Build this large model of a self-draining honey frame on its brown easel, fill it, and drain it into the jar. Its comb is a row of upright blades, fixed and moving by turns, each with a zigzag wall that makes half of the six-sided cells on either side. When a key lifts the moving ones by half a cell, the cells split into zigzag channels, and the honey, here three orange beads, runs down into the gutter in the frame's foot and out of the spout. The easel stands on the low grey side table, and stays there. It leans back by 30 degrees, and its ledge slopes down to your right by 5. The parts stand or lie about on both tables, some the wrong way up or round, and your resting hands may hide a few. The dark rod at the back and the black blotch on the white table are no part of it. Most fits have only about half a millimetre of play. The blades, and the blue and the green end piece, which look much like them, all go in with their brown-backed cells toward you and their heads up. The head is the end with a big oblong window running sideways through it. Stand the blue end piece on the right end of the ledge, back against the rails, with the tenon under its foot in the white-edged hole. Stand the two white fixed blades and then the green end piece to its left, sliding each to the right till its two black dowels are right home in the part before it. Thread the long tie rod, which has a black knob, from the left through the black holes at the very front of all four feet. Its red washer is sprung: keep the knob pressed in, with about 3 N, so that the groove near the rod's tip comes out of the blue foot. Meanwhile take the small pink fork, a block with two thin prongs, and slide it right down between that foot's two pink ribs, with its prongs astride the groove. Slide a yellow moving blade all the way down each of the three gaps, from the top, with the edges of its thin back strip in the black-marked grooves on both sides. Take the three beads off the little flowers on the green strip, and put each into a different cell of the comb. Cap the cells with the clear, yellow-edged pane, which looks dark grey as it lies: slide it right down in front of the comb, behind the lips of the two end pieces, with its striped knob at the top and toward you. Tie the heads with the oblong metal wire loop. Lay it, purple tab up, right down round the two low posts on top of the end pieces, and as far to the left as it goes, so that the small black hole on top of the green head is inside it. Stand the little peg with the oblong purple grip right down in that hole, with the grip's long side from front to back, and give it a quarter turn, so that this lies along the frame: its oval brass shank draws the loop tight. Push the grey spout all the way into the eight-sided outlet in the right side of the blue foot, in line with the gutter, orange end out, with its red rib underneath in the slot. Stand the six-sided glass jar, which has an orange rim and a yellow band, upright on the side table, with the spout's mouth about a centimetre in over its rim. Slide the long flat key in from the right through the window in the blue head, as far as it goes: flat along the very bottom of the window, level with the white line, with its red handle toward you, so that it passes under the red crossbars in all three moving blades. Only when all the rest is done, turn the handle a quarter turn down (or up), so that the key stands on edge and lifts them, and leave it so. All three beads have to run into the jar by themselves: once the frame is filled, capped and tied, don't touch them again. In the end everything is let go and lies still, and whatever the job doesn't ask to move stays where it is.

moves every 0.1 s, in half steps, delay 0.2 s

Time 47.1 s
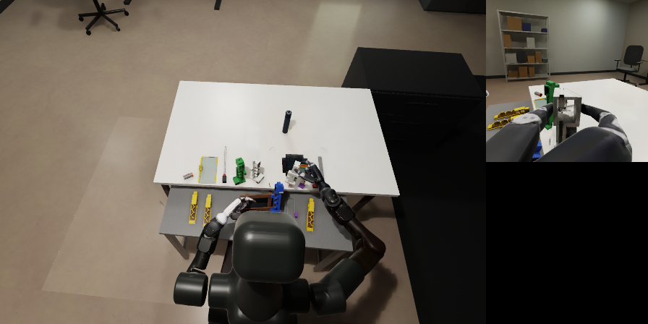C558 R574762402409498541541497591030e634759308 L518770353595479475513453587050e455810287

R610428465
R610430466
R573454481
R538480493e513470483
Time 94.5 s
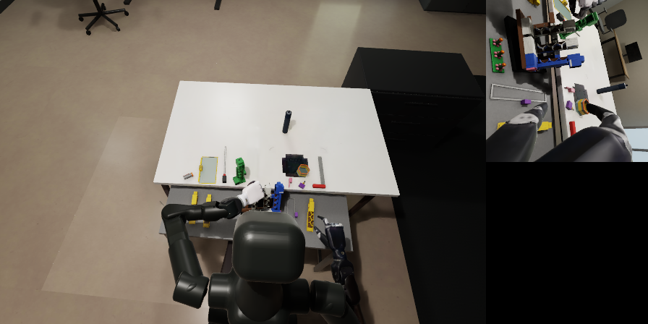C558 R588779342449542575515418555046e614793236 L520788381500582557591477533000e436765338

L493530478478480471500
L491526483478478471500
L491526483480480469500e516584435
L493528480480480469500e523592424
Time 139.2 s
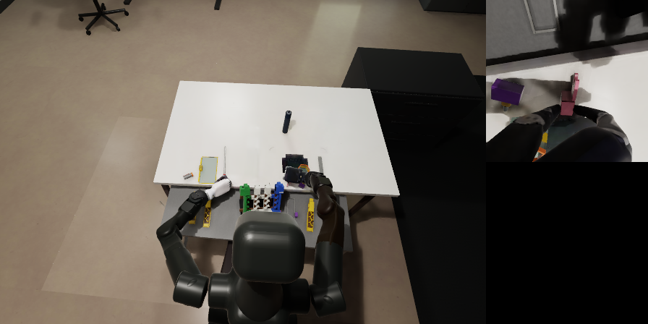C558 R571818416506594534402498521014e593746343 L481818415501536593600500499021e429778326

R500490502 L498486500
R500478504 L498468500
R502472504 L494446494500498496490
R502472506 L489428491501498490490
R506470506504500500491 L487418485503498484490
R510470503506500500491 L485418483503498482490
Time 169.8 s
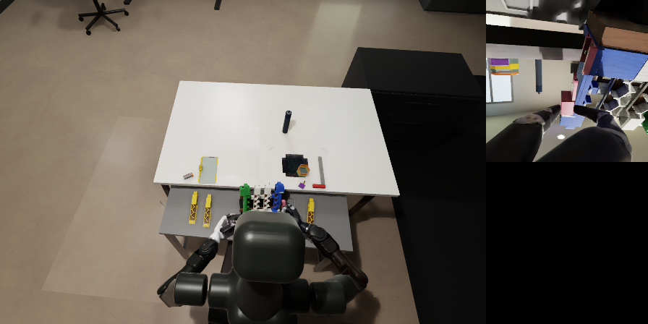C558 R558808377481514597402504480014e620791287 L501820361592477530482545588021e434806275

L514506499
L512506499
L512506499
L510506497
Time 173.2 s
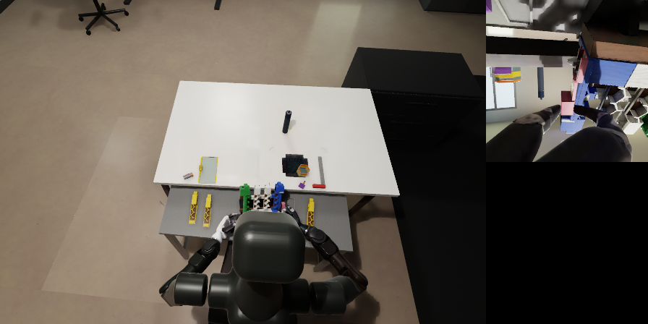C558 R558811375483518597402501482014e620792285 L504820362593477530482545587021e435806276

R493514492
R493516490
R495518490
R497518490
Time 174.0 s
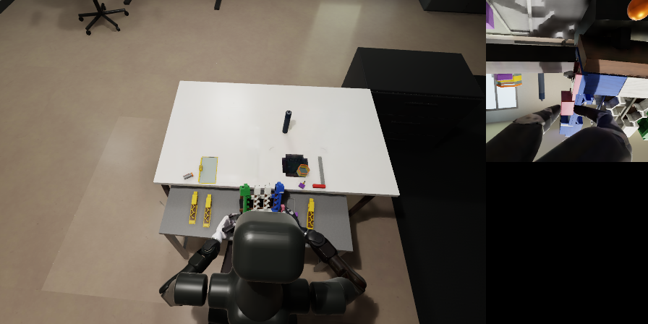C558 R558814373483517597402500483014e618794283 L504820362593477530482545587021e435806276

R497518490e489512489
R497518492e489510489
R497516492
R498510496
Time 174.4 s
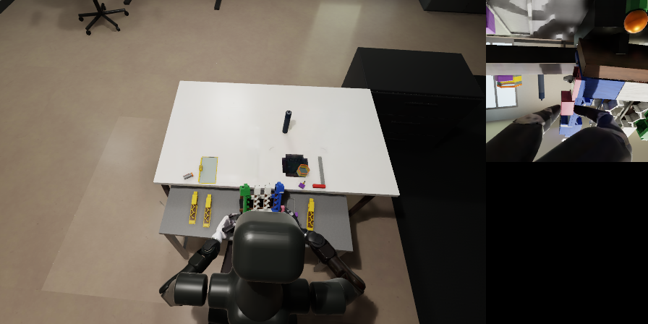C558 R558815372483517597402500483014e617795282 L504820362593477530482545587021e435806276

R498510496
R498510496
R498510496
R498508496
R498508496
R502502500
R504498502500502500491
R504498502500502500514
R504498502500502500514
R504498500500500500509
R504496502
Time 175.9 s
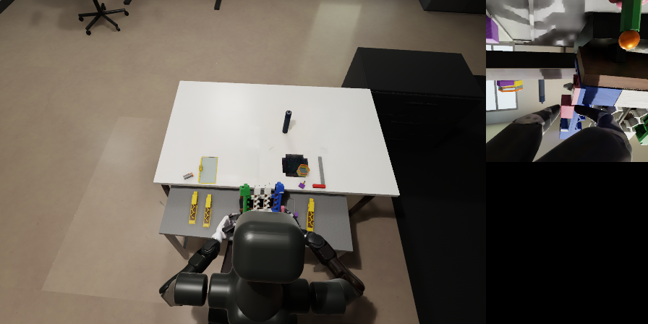C558 R558816371483518597402501483017e617795281 L504820362593477530482545587021e435806276

R502494502
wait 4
L502502498500502500520
L502502498500502500520
L502500498500502500515
L492496507
L489496509
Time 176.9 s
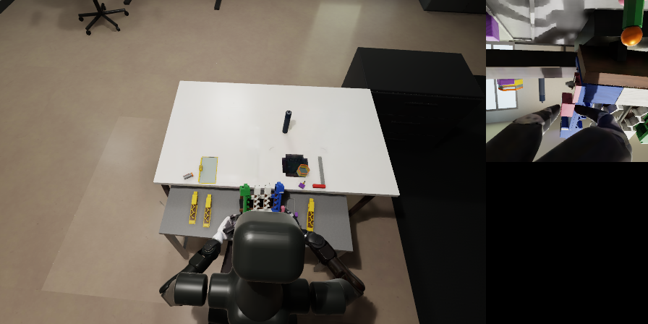C558 R558816371483518597402501483017e617795281 L506821360593478528485546587029e435806276

L490496507
L492498505
L494498504
L496498504
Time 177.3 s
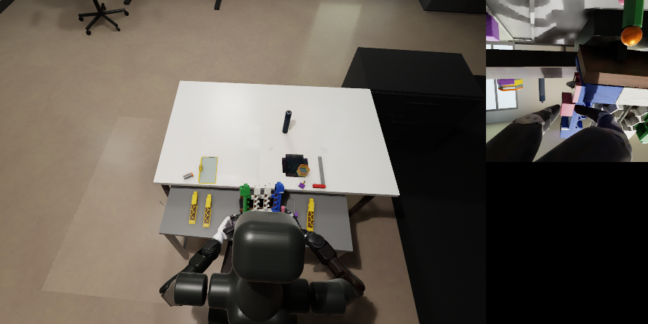C558 R558816371483518597402501483017e617795281 L506821360593478528485546587030e435806276

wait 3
R501490488 L484490505
R504478476 L470480508
R519460485490504501500 L457472511
R534450500480506499500 L455470511
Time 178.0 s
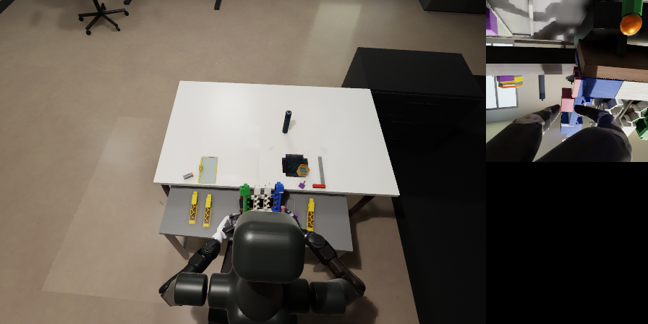C558 R558813370483516597402500482017e619794280 L503818361593477529484545588030e433805276

R549446515476504496518 L467466512507502508500
R558450524469504492518 L483464511513504515500
R544466521483504491509 L493476509509502513500
R544472523483504491500 L501480508513506517505
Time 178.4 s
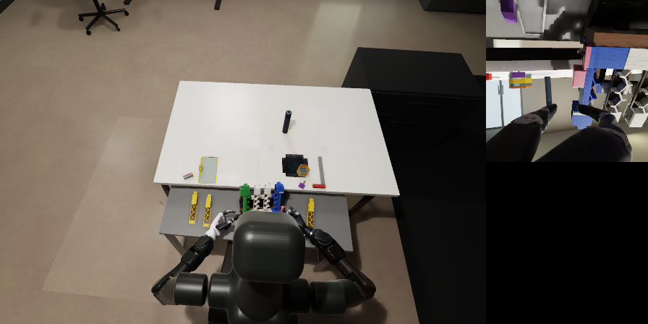C558 R566806371487537592401495488030e627787281 L496812363594480527483541589030e427802278

R550486525468506496500e545428543 L509478507520510525505
R566490534466508494500e550414551 L511474509524512530500
R579486545469510488500 L511478509524512530500
R579504545467510488500 L511484507522514531500e469468548
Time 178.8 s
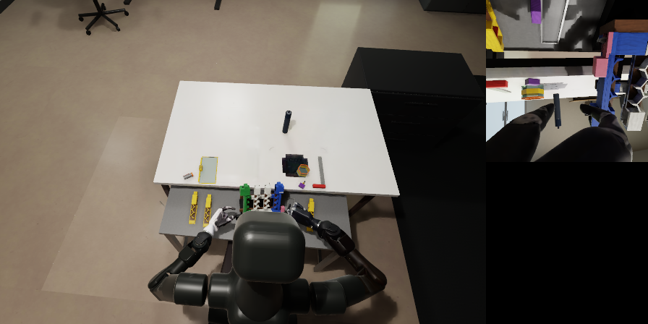C558 R573803374489555583401493491031e634777287 L497808365598492521482527595032e423799283

R569518537465506492500 L510490505522516531500e469466550
R561532536468506496500e508440556 L507494508522516533500
R557536538470508496500e502438560 L505498510520514531500
R547514537483506493500 L504500506511510519500
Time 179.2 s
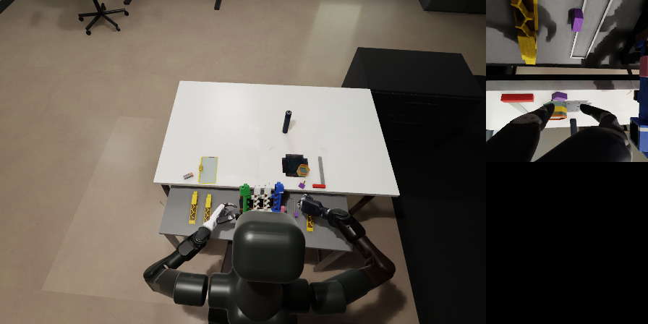C558 R586810379494576565400495498031e638766296 L499806366599511512487508599032e419794290

R541508539486506497500 L502504504509510517500
R536536528478504499500 L502508502512512523500
R540546529478506495500 L500508504512510523500
R524542532484504497500 L496510506514512527500
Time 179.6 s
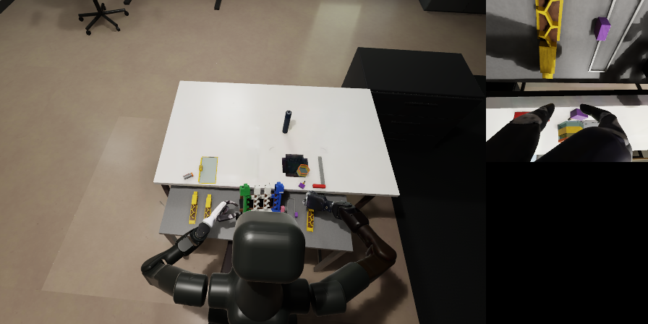C558 R596817384499585552400497503031e636759305 L500806367597524506495498600032e416791295

R512540535490502499500 L496514506516514531500e481462539
R504538526494500500500 L491516511518514533500e479458544
R497536516494500500500e467500540 L487516515520514535500
R495530510e472492534 L481516517518512535500
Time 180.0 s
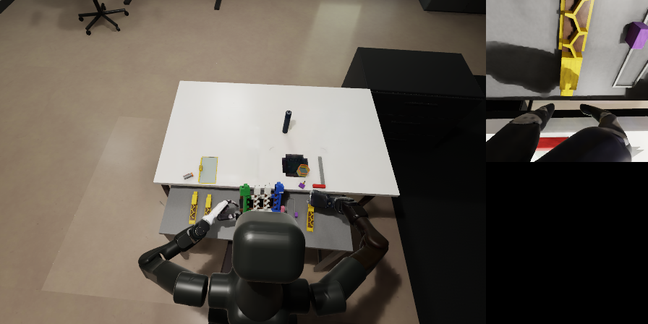C558 R601826388501590544400498506031e631757314 L499809367590543501505487599032e414785301

R497512518498498498500 L481518517516512535500
R493498517 L477518518516512535500
R492500507 L479514517514510529500
R494504498 L481512515512506523500
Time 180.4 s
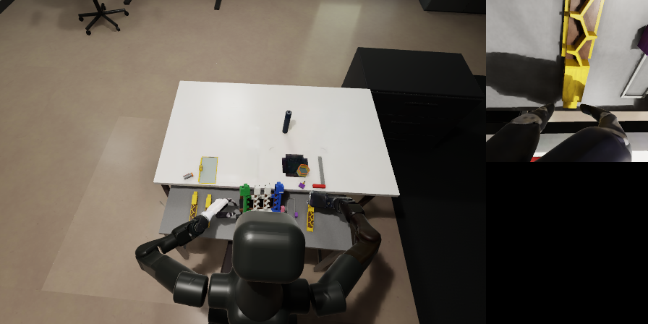C558 R602830390502591542400499506031e627757318 L496812370578562501518476595032e411779306

R496504498e497484512 L485510513509504517500
R496504498e497480514 L487510511507504516500
R499492508 L487510509507504516500
R499492508 L487510509507504516500
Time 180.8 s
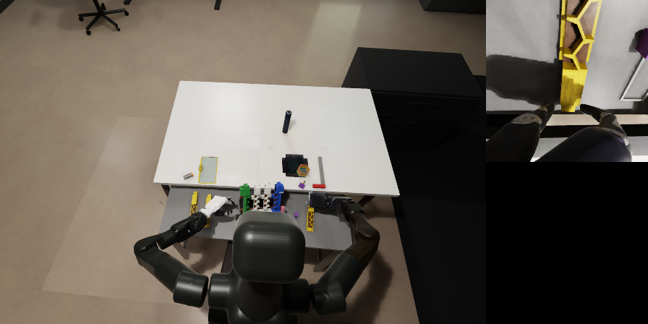C558 R601831388502592540400500505031e627756320 L493813373570572503525472593032e411776309

R502504498 L485510509507504514500
R502506496 L489506509505504510500
Re499484508 L494504504
Re499484508
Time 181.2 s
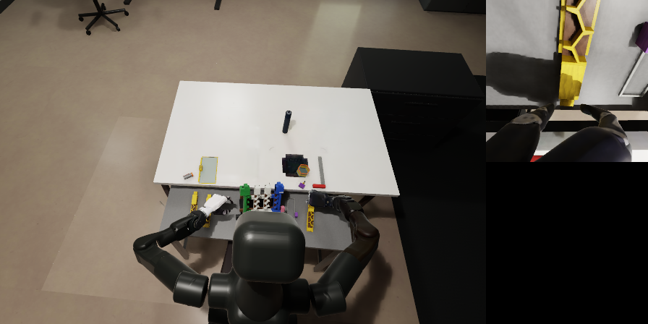C558 R601830389502591540400500505031e626755321 L491815374564577505530470590032e410774311

R500494504 L498504498
R498496502
R502502498
R502502496
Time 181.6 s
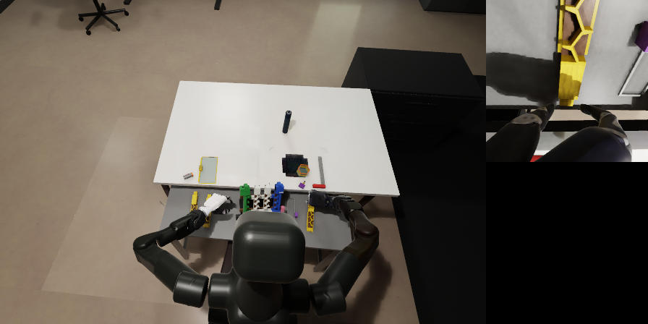C558 R601830390501591541400499505031e626754321 L491815374563577505530470590032e410774311

hold
hold
hold
hold
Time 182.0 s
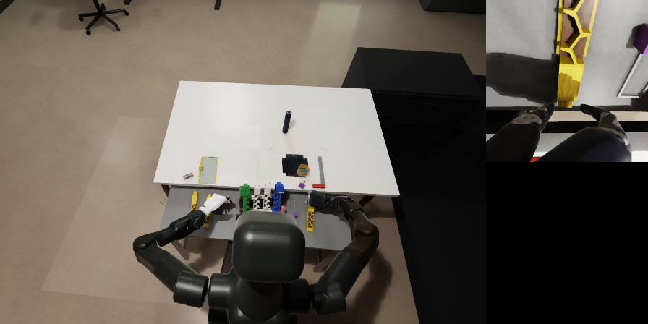C558 R601830389501591541400499505031e626754322 L491815374563577505531470590032e410774311

R502500502 L487506511509504513500
R504502502500502498500 L473510522518508527500
L466508530520510531500
L466506534522510531500
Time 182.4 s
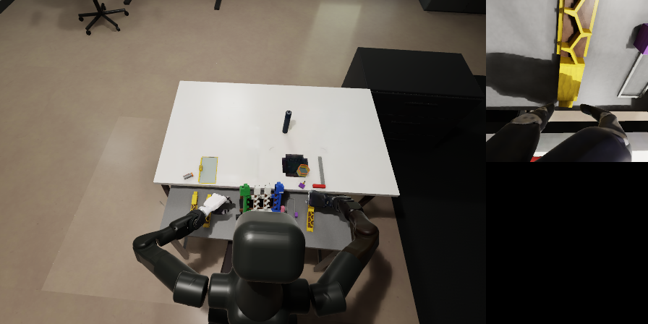C558 R601830390502591541400500505031e626753322 L488817376556583507537468587032e410772312

L464502534522510531500
Re495486510 L466500534522510529500
Re495484510 L466498534524512528500e499488508
R494494504 L468496534526514526500e500490506
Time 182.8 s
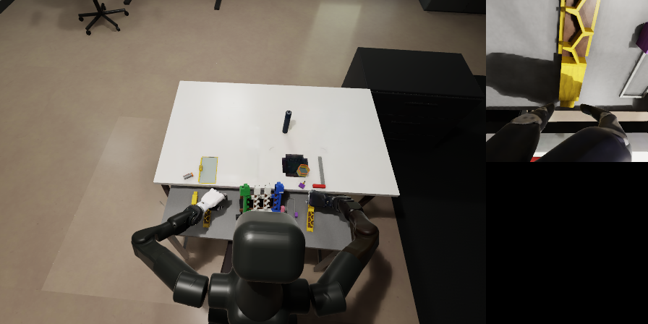C558 R602831389503592540400500507031e626753322 L482818382537591518551464578032e409768316

R494496504 L472494534524514524500
R502504496 L470492534526514524500
R502506496 L476490532526516524500
R500502498 L476492528524518524500
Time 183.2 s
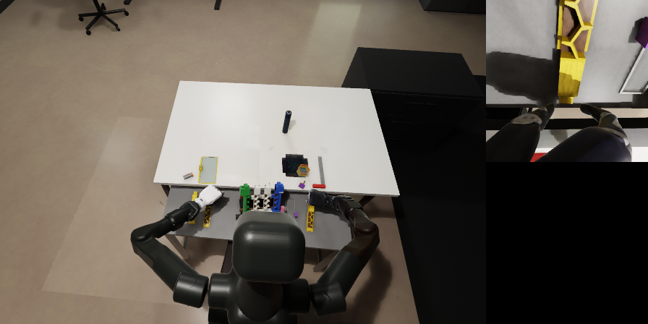C558 R601830390503591541400500506031e625752323 L475818388521593531566463565032e409764318

L480492525524520522500
Re495488510 L480492525524522522500
Re493486511 L483496519521524521500
R496494504 L483496515519526521500
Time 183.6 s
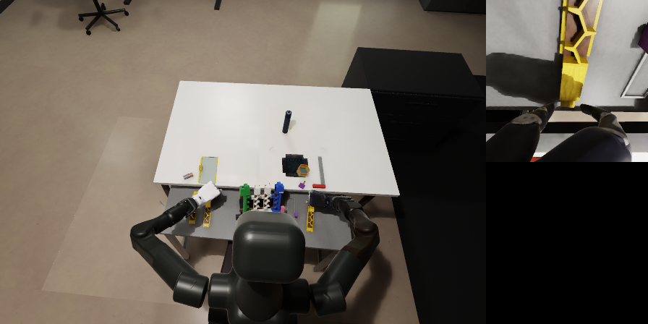C558 R602831389503592540400500507031e625751323 L471818393511589544581467548032e409761320

R496496504 L483500511517526521500
R502504496 L485502509515528521500
R504504496 L486506503513530521500
L488510501511530521500
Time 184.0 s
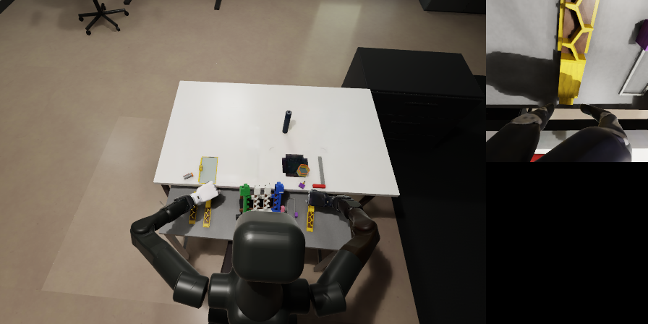C558 R601830390503591541400500506031e625750324 L467819394506584553593476527032e410758323

L486518495507532520500
L483522491503530520500
L490514495503518512500
Re493492509 L498512500500510504500
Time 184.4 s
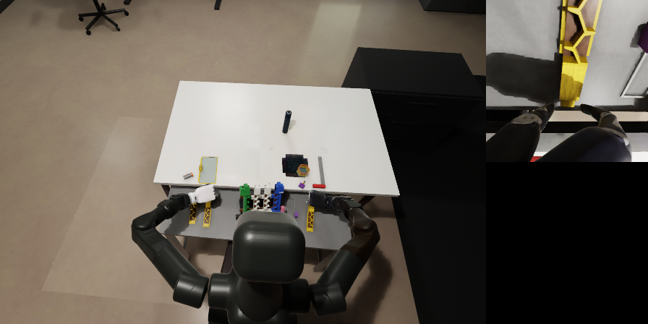C558 R602830390503591541400500506031e624750324 L463823393505582557600491504032e411755326

Re493492509 L500518502500510504500
R496496504 L500522500500508504500
R498498502 L502516500500506502500e515494517
R502504496 L502514500498506502500e515492517
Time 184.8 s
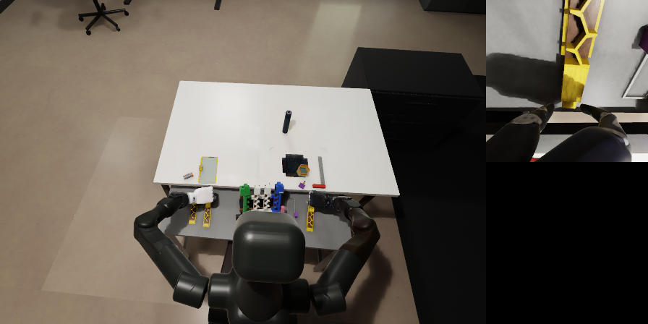C558 R602830390503591541400500506031e624749325 L461826393505582557600495499032e413755327

R502504496 L502510502500508504500
L504508504502508502500
L502512500500506502500
L504508500
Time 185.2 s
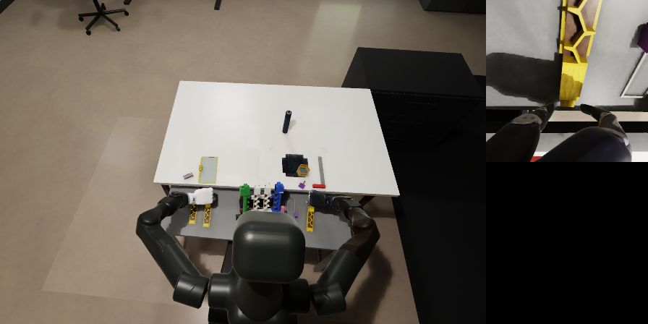C558 R602830390503591541400500506031e624749325 L460829393504582556600498495032e415755330

L508504497
L508500497
L506500498
L506500498
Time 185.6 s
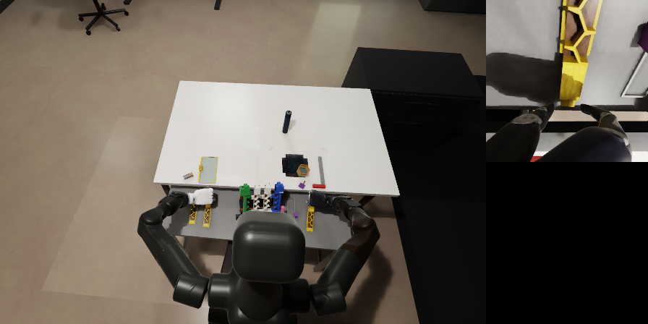C558 R602830390503591541400500506031e624749325 L460830393504582556600499493032e416755330

L506500498
L504500498
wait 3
R500512504
R501520508500500502500
R498522506
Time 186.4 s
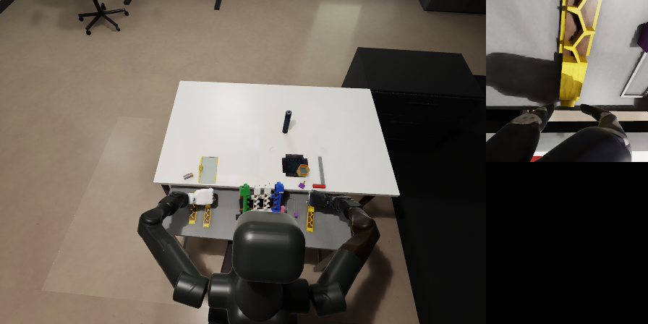C558 R601830390502591541400500506031e623750326 L461830393505582556600499493032e416755330

R496526502
R498524500
R498522502
R498522500
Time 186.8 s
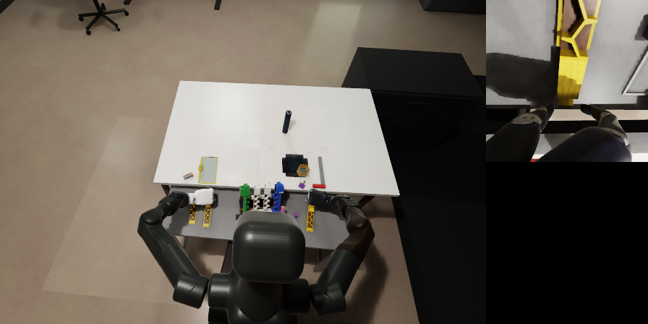C558 R601832393502591543400499505031e620753327 L461830393505582556600499493032e416755330

R500520502
R500516498
R502512496
R502506496498500500466
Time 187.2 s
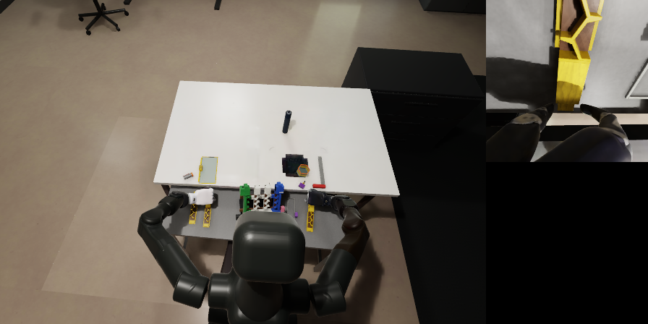C558 R601835394501591542400499505031e617756328 L461830393505582556600499493032e416755330

R504504496498502500466
R504504496498502498486
R504504498498500498486
R504502498500500500486
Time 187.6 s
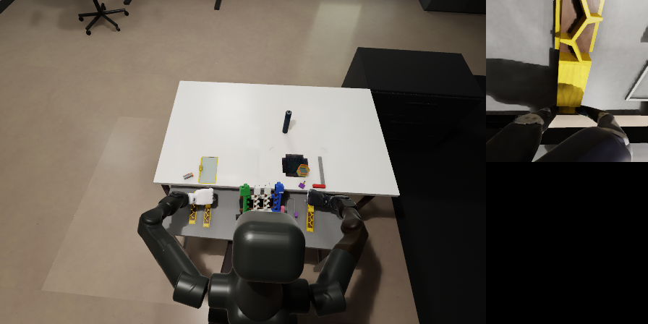C558 R601835394501591542400499506019e617757328 L461830393505582556600499493033e416755330

R504502498
hold
hold
hold
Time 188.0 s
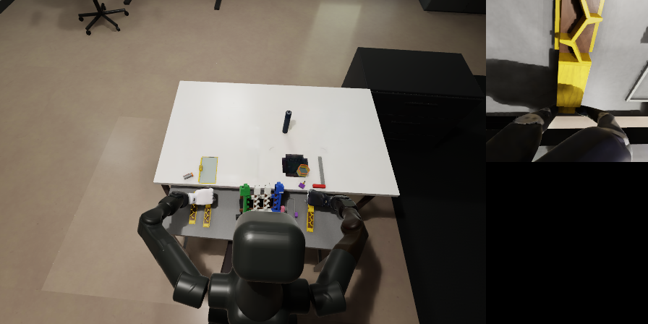C558 R601836393501591542400499506019e617757328 L461830393505582556600499493033e416755330

hold
R500482502
R500462504
R499436510506500500490
R497416518510500501490
R486392525516500503490
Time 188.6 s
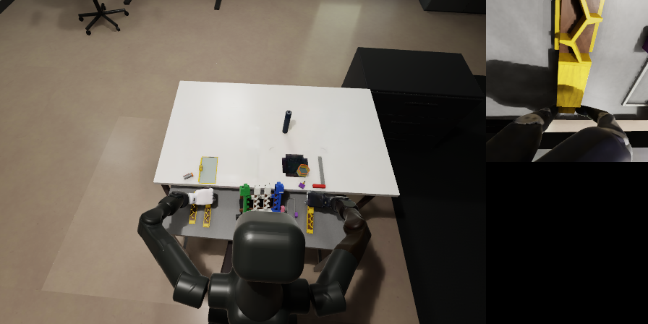C558 R600833391502592540400500506019e620752327 L461830393505582556600499493033e416755330

R476376530522500503490
R466366532526498504490
R464366534528498504490
R462370533528498504490e515424491
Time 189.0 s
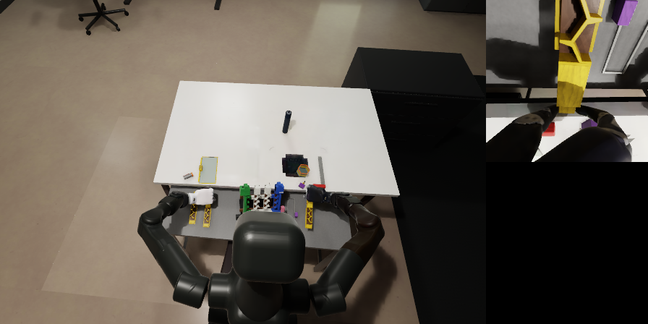C558 R594815395500587550400497504019e626739325 L461830393505582556600499493033e416755330

R458372531528498504490e510430493
R452372533530498504490
R446372534532496506490
R444378534532496506490
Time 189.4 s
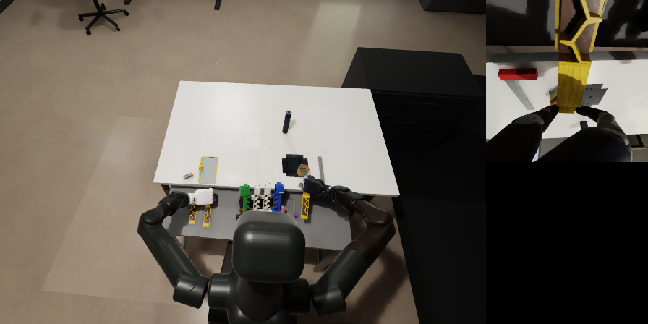C558 R585793400498576564400494503019e629727324 L461830393505582556600499493033e416755330

R442384534534496504490
R434388535536494504490
R426392533536494506490
R418400534536494506490e479510519
